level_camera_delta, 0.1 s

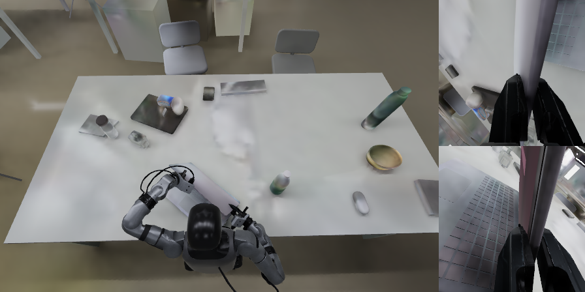R 59 1061 259, -72 12 69, 50 -59 63, 8. L -170 979 389, 25 83 50, -51 55 -66, 8. Camera 1189, 1 87 50, 100 -1 0

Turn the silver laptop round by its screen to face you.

R506495514499495502492 L494502489497494497492
